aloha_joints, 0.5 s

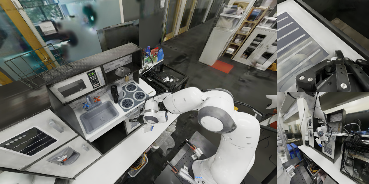R joints -7 26 20 -124 141 157 -112, 621 180 105, 67 48 -57, 4 74 67, 0. Camera 222 411 987, 52 -43 -74, -64 -77 -1
[-0.120, 0.449, 0.351, -2.162, 2.465, 2.739, -1.959, 0.00]

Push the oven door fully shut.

[-0.121, 0.470, 0.352, -2.135, 2.439, 2.752, -1.945, 0.00]
